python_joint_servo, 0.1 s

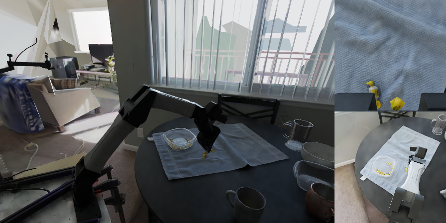R joints -7 133 110 -33 -6 -12, 544 -53 83, 55 4 -84, 11 -99 2, 11. Camera 7 -527 587, 50 77 -40, 84 -54 0
arm.servo_j([-0.114, 2.330, 1.914, -0.581, -0.104, -0.206])
arm.gripper.move(0.011)

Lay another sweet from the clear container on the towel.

arm.servo_j([-0.167, 2.310, 1.827, -0.430, -0.243, -0.369])
arm.gripper.move(0.008)
